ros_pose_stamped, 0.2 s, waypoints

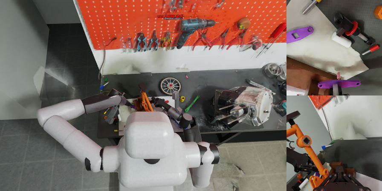R 415 -55 113, 68 72 -13, 60 -65 -47, 0. L 399 98 74, 30 -31 -90, 63 77 -5, 12. Camera -117 42 1152, 47 -3 -88, -5 -100 1
right_pose: {position: {x: 0.4145, y: -0.0550, z: 0.1125}, orientation: {x: -0.742, y: -0.118, z: -0.523, w: 0.403}}
right_gripper: {position: 0.0000}
left_pose: {position: {x: 0.3993, y: 0.0980, z: 0.0742}, orientation: {x: 0.324, y: 0.920, z: -0.098, w: 0.197}}
left_gripper: {position: 0.0119}

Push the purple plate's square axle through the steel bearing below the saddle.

right_pose: {position: {x: 0.4370, y: -0.0517, z: 0.1271}, orientation: {x: -0.727, y: -0.051, z: -0.517, w: 0.450}}
left_pose: {position: {x: 0.4190, y: 0.0902, z: 0.0931}, orientation: {x: 0.342, y: 0.892, z: -0.150, w: 0.254}}
left_gripper: {position: 0.0000}
